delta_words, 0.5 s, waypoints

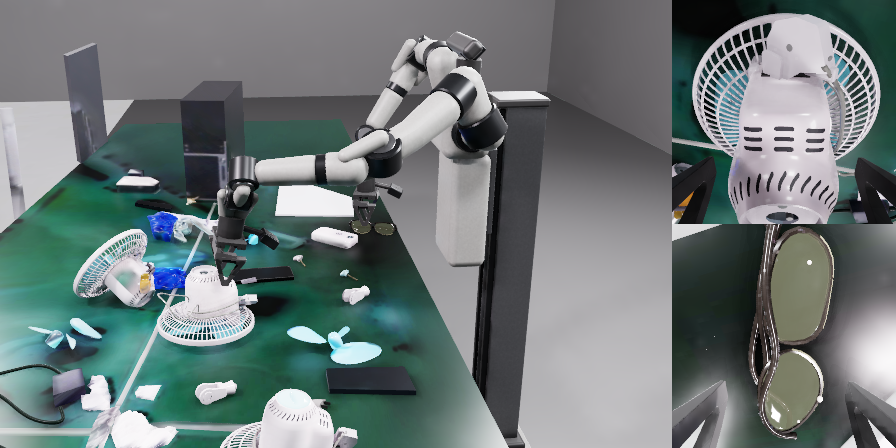R 91 783 2193, 2 100 0, -16 0 -99, 73. L -249 685 1563, -20 98 -5, 24 0 -97, 89. Camera 824, 0 34 94, 100 0 0

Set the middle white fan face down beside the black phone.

R left 2 down 22 near 1 tipaway 0 close 1 L left 1 down 28 near 7 tipnear 2 open 1
